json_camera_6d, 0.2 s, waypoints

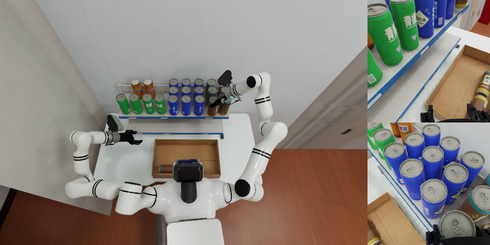R 173 -115 1073, -38 18 91, 63 -67 40, 57. L -264 82 1084, 55 5 83, 57 71 -42, 61. Camera 1319, 0 -51 -86
{"right": {"position": [0.173, -0.115, 1.073], "rotation": [-0.681, -0.718, -0.143, 0.626, -0.672, 0.396], "gripper": 0.057}, "left": {"position": [-0.264, 0.082, 1.084], "rotation": [0.610, -0.707, -0.358, 0.572, 0.706, -0.419], "gripper": 0.061}}

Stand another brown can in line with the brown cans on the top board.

{"right": {"position": [0.172, -0.126, 1.082], "rotation": [-0.666, -0.732, -0.144, 0.639, -0.660, 0.396], "gripper": 0.015}, "left": {"position": [-0.263, 0.082, 1.084], "rotation": [0.609, -0.707, -0.360, 0.571, 0.706, -0.420], "gripper": 0.062}}
